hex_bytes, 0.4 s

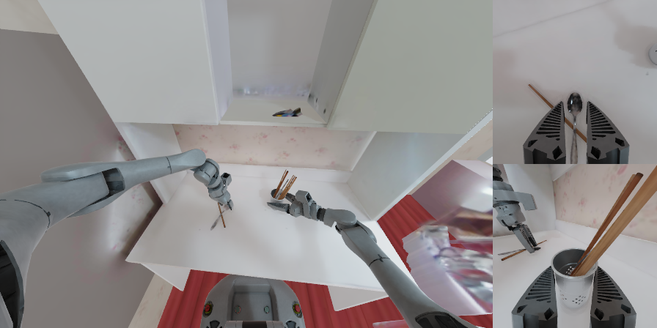R 157 643 491, -68 37 63, 68 0 73, 100. L -118 677 466, 11 97 20, 90 -1 -44, 56. Base. Camera 699, -1 62 78, 100 1 0

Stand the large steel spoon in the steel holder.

8008008008008008003468157F281180C810800852800800800
